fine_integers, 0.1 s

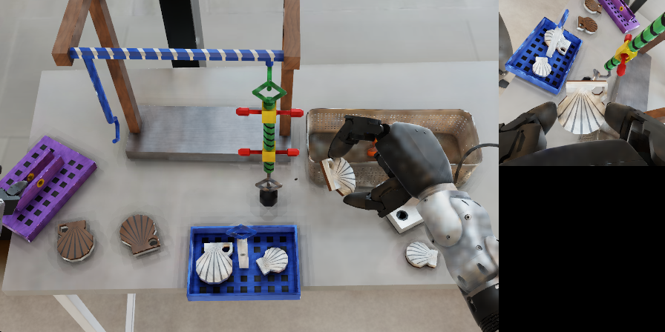R 373 -81 119, 0 77 -64, 83 35 43, 46, tips -23 71 126, -21 125 118, -53 60 56. L 377 368 69, 57 -32 -76, 48 88 -1, 39, tips 4 58 128, 3 105 132, 42 40 58. Camera -3 -1 702, 55 5 -83, 6 -100 -2
37316,-8061,11946,-11964,-22303,-10455,4600,-2256,7093,12550,-2142,12536,11752,-5333,5991,5649,37728,36844,6862,6050,23717,-2361,3907,360,5811,12847,348,10525,13234,4230,4041,5846

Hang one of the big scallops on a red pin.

37983,-7372,14228,-11002,-20634,-12510,0,-2257,7089,12550,-2146,12548,11754,-5330,5990,5639,37730,36841,6873,6043,23714,-2366,4487,343,5900,12838,328,10444,13218,4230,4041,5844
